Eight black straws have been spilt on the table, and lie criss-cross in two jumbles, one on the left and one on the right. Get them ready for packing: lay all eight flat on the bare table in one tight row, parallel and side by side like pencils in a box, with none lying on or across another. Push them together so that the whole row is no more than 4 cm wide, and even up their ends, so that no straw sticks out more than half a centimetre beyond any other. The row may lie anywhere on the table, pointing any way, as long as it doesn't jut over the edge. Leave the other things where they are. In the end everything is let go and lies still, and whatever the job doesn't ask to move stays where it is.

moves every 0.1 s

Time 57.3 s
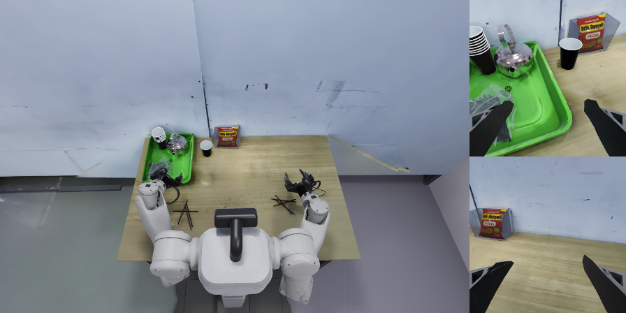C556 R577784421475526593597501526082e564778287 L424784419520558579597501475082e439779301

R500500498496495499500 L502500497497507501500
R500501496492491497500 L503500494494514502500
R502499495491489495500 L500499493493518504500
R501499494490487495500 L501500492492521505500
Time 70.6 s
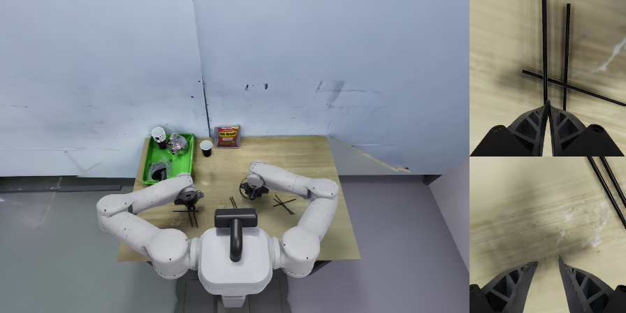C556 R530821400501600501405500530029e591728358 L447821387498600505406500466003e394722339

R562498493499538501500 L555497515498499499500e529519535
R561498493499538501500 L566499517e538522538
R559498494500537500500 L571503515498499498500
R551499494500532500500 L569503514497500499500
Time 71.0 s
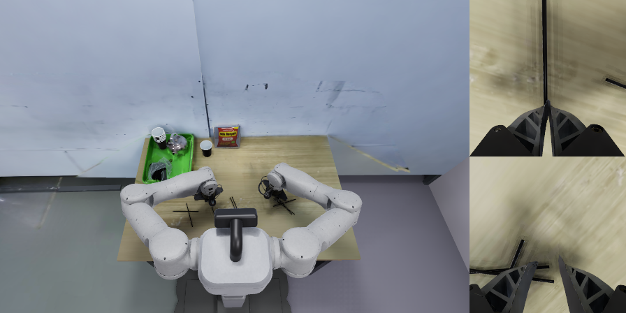C556 R555820397501600500434501576029e606725344 L472821393499600503407500464003e409729353

R544499495500528501500 L564502515498500499500
R534499496500521501500 L552501512
R528499497500517500500 L542501508498500499500
R519499498500513500500 L529500505
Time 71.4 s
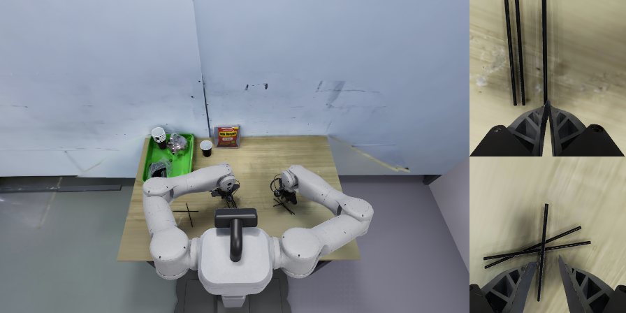C556 R569820396500600500460500591029e612724337 L492822397500600500407500464003e425732362

R515500499500510500500 L521500504
R507500500500505501500 L510500502e510495506
R503500500 L504500500e504494504
L499499502
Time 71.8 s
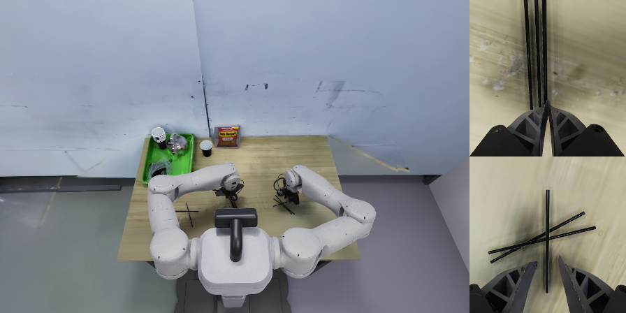C556 R572820396500600500465500594029e613723335 L495822398500600500407500464003e429732364

hold
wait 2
R499507499499500503494 L499506500
R498514499497500507494 L499512500
R500517499497501505488 L498515498
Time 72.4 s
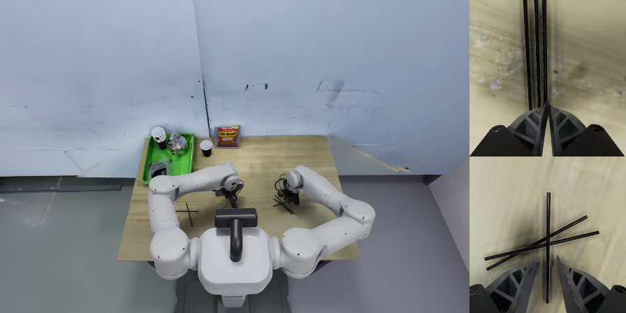C556 R572823395494600498465500594023e613724335 L495824398500600500407500463003e429732364

R501515500499501503489 L499514498
R499510499499500502493 L499509498
R500505499 L500505498
R499502499500500500492 L500502499500500500514e502495503
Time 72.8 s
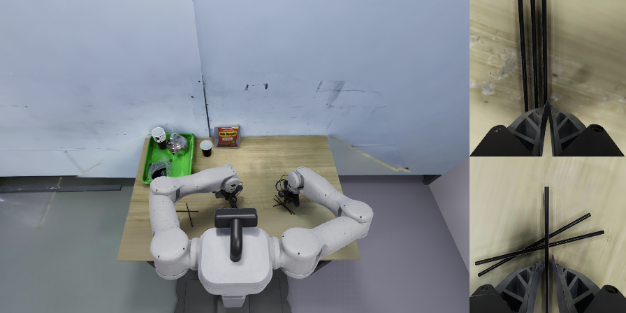C556 R572827396492600497466500594012e612726335 L495828398500600500407500463005e430734363

R500501499500500500495 L500501500500500500505e502494503
R500501498500499499494
R500501499500499499495
hold
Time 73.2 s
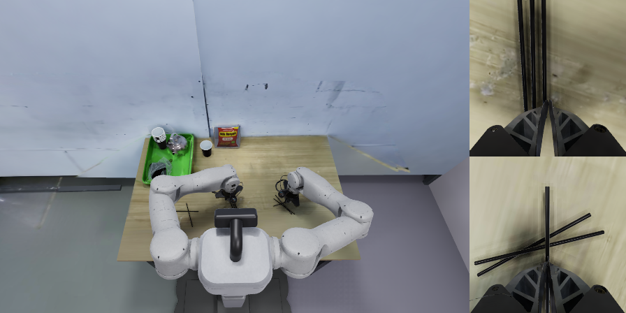C556 R572827396492600498466499594003e612726335 L495828398500600500407500463006e430732364

hold
hold
hold
R500498498499500500504 L500497500
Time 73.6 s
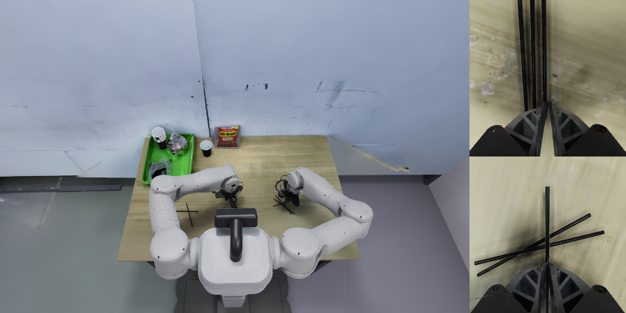C556 R572827396492600497465500594003e612725335 L495828398500600500407500463006e430732364

R500496498 L500495500
R492490499500495500500 L493490498500496500500
R485485500501490500500 L486487496500492500500
R472486499501482500500 L475488494500486500523
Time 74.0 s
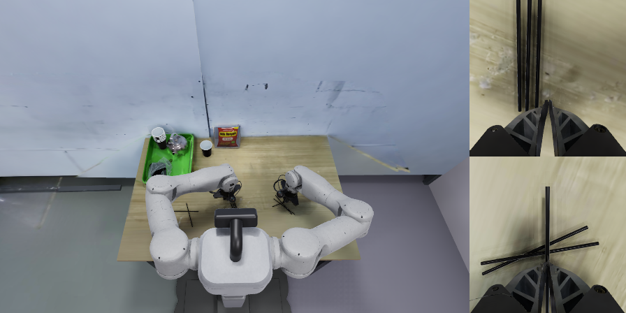C556 R568823395493600496456500590003e611725337 L491824397500600500410500456011e425731362

R463490497501476499500 L467490491500482500524
R448494495501466499500 L453493486500476500513
R439496494502459499500 L443496483499470500500
R429498493502453500500 L434498480499465500500
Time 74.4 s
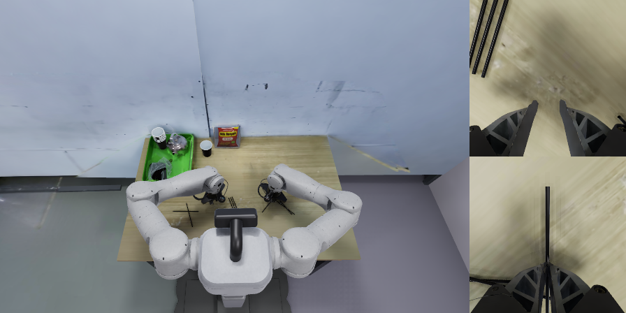C556 R546821393497600496417500555003e603727347 L472821392500600500434500425029e409728353

R425500492502449499500e460514535 L430499479500463500500
R428501492503452500500e457513532 L432500478500465500500
R432502492502457501500 L436500479499467500500
R448501495502465500500 L449499483499473500500
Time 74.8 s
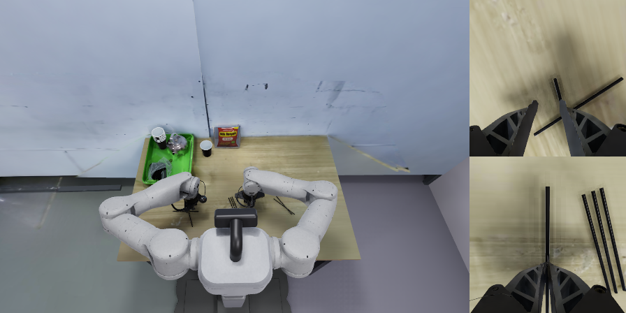C556 R518822390500600498400500490003e587731359 L447821384500600500477500403029e392725336

R457500497502472500500 L458499487500478501500
R472500499501481500500 L471500490500485500500
R479499499501486501500 L479500492499490500500
R491499501501493500500 L490500496499495500500
